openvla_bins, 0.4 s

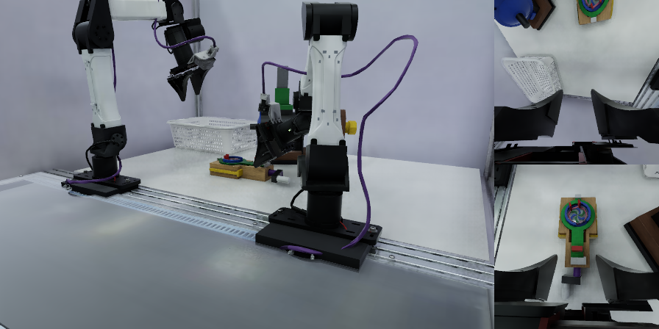R 48 -17 1024, -76 38 53, 49 -21 85, 83. L -180 -228 1129, 35 90 27, -59 44 -68, 61. Camera 284, 0 -97 -23

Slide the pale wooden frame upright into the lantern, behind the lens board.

123 138 136 128 131 127 248 128 128 128 128 128 128 181
